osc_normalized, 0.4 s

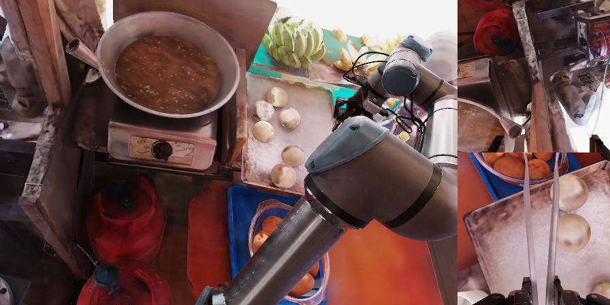R 668 -436 150, -22 11 -97, 29 96 4, 25. L 372 369 439, 48 0 -88, 0 100 0, 88. Camera -15 -12 912, 53 -12 -84, 19 -95 26

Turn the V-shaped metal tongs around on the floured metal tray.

[-0.010, -0.001, 0.007, 0.009, -0.007, -0.007, 0.44, 0.000, 0.000, 0.000, 0.000, 0.000, 0.000, -1.00]
